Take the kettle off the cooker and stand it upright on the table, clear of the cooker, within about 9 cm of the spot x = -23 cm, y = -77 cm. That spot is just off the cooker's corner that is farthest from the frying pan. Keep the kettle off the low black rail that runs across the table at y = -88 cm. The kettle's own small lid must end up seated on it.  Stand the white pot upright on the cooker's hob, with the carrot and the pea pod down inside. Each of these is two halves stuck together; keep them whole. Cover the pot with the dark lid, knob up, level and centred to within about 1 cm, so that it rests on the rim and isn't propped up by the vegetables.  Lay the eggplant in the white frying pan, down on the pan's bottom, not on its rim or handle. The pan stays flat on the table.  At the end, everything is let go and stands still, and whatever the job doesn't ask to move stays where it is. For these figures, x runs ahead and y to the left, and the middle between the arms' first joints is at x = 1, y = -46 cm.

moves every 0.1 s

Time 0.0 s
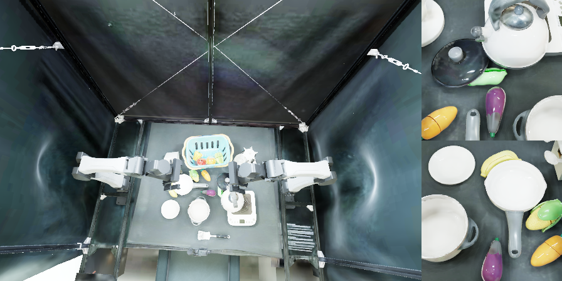C567 R521772311428569497497501600074 L463775314574567497495501400074

R503505498500493496482 L500500500500500500474
R505510496501486491482 L500500500500500500474
R506514496502480488492 L500500500500500500487
R508521495504476484508 L500500500500500500508
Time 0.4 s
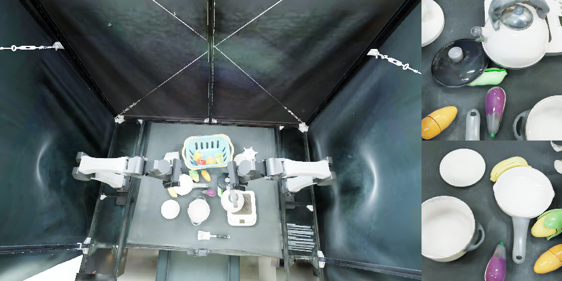C567 R520770311428569491487500599057 L463775314574567497495501400049

R510528494505474481500
R513530494505473480500
R514527495506473480500
R514525496507473481500
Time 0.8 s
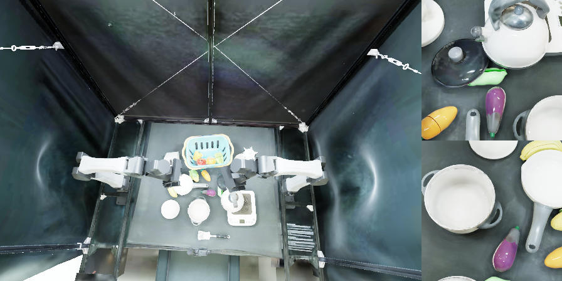C567 R520774310441578480465498594056 L463775314574567497495501400047

R514524496508473482500
R515525497508474482500
R516524497509474483500
R515523497510473483500
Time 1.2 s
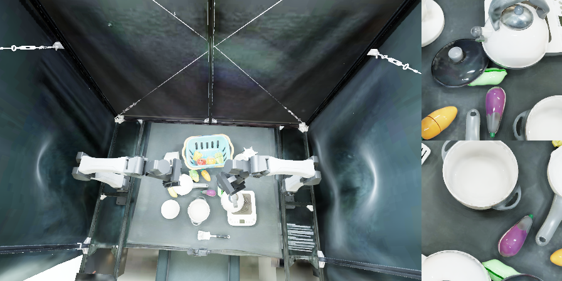C567 R520777310454585475445495583056 L463775314574567497495501400047

R515522497511473484500
R514521495511473484500
R515521495512473485500
R514521498513473485500
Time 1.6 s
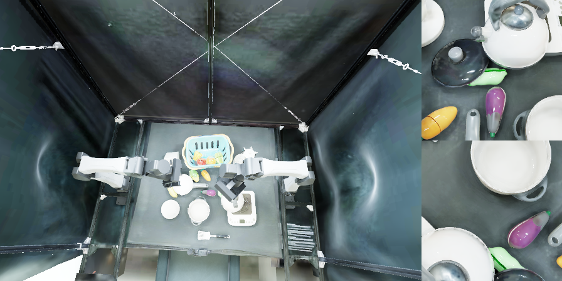C567 R521779308467591474426493567056 L463775314574567497495501400047

R513520500514474486500
R512519502515474487500
R511518502515474488500
R511517502516474489500
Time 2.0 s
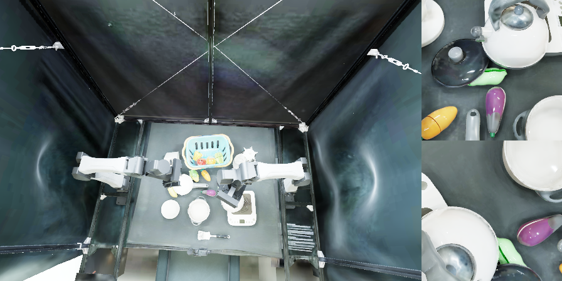C567 R522781307478595478412490547056 L463775314574567497495501400047

R509516502516475491500 L509512499500501503500
R509516502516476491500 L518524498500502506500
R508515504513481492500 L520527498500502506500
R507515504512483492500 L523538497500502510500
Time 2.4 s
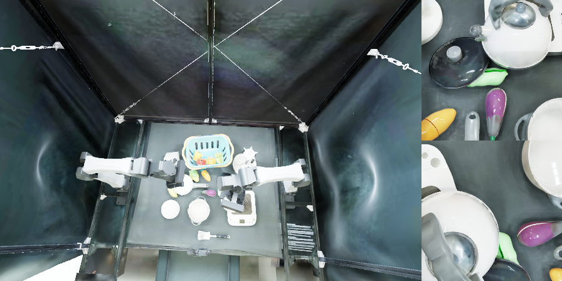C567 R522782307481597484405486527056 L466779314572570497495501400047

R507516504512483492500 L523542497501503511500
R508517503513483492500 L523544497501503512500
R509518502513482492500 L523546496501504513500
R510518502514482492500 L522545496501504513500
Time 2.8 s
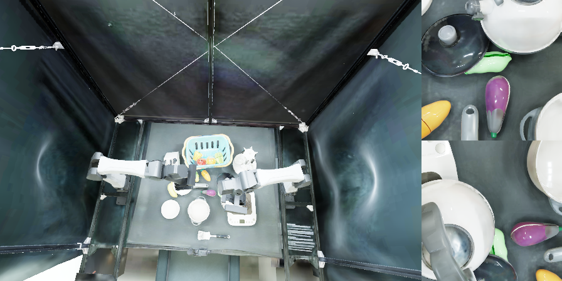C567 R521782306482598490402483512056 L473791314563578497494501400047

R510518503513483492500 L521542495501504512500
R510514502514482494500 L521543495500505512500
R510512502513482495500 L520543495500505512500
R509511502513483496500 L518540495500504512500
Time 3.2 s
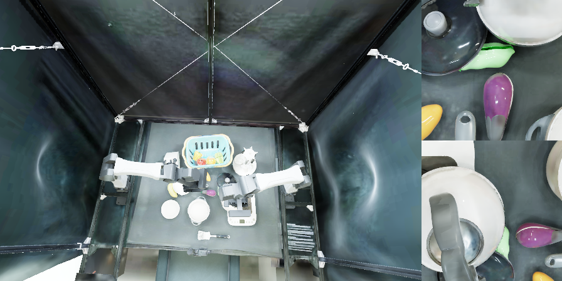C567 R522785305485599497401485495056 L479802313554584497493501400047

R508507503509487497500 L511530495500504509500
R507505503508490497500 L508526496500504508500
R507505503506491497500 L506523497500504507500
R508506501506492497500 L507525496500503508500
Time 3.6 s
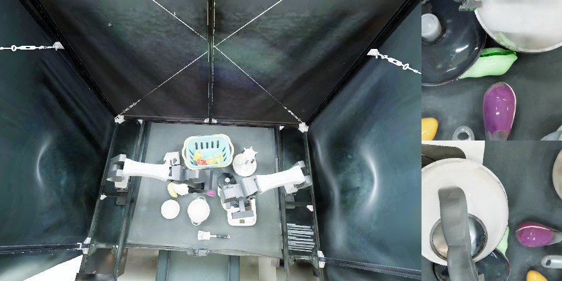C567 R522784305485599501402485486056 L484806313551586497492501400047

R509507501506492497500 L504527496500503509500
R510507501505493497500 L502527496500503509500
R509507501505494497500 L500525497500503508500
R507507501505494497500 L499523497500503508500
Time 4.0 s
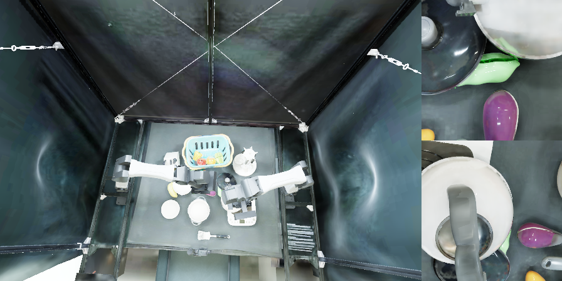C567 R523784305485599502403486482056 L487810313549587497492501400047

R507508501505494497500 L498523497500503508500
R507508501505494497500 L499523496500503508500
R507508501504495497500 L496522497500503508500
R506507501504496497500 L494520497500503508500
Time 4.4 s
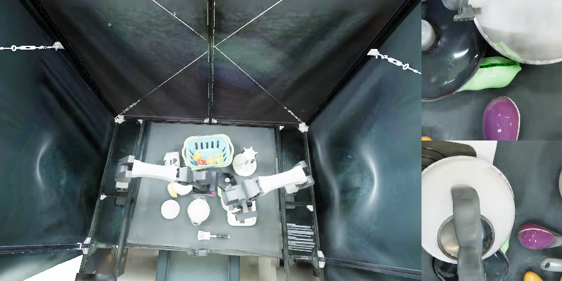C567 R523784305485599503403486479056 L488811313548588497491502400047

R506507502503497497500 L493518497500503508500
R506507502503497497500 L493517497500503507500
R506506502503498497500 L492518497500503508500
R504503501502498498500 L490519497500503508500
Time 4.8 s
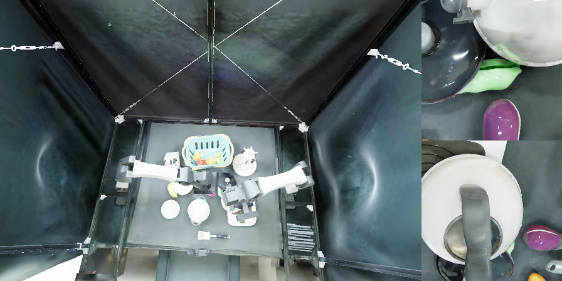C567 R524786305487599505404488476056 L489812313547588497491502400047

R502501501 L491517497500503508500
R502501501 L491511497500502506500
R502501501 L494505497500501503500
R502500501 L497500498
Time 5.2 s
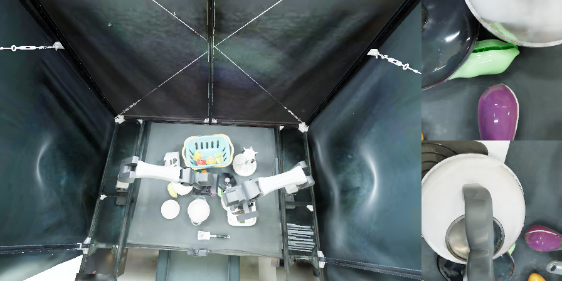C567 R524786305487599505404489475056 L487816312542591496489501401047

hold
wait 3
R504508494499502495500
R506515488498503490500
R506515488498503490500
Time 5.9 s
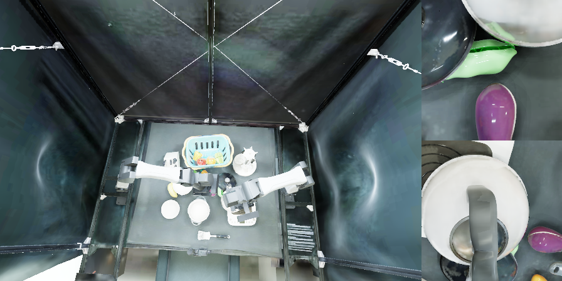C567 R525787304489599506404491475056 L487816312542591496488501401047

R503520486498504490500
R500521487498504492500
R498520486497504494500
R498521487497504494500
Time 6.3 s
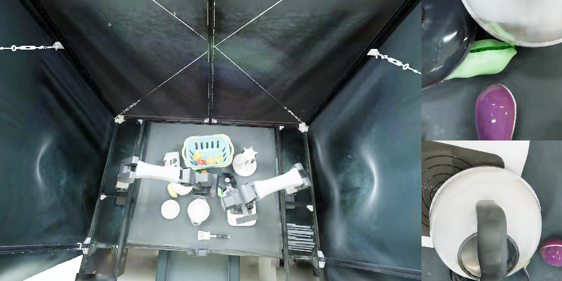C567 R526790303495600506403496476056 L486816312542591496488501401047

R499521489497504495500
R499522491498503495500
R499523492498503496500 L501498500
R497522492498503496500 L501498500
